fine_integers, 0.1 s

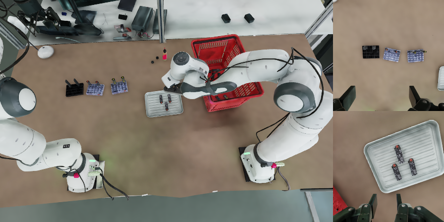R 411 -57 193, 18 4 -98, 22 97 8, 37. L 556 552 531, -1 -1 -100, 10 -99 1, 88. Camera -175 15 1166, 41 -1 -91, -5 -100 -1
41079,-5719,19290,3330,29504,864,3688,55620,55161,53053,31254,1634,-160,8760

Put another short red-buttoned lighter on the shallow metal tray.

41109,-11472,26449,5473,29602,689,3745,55618,55160,53057,31254,1635,-159,8760
